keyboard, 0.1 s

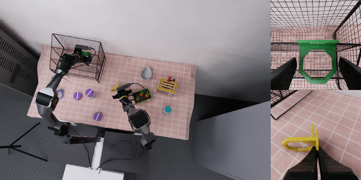R -107 1160 364, -29 65 71, 93 0 37, 4. L -347 1014 548, 10 87 49, 98 0 -19, 79. Camera 1212, 1 96 29, 100 -1 0

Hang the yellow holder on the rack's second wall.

R> x4 L> f1
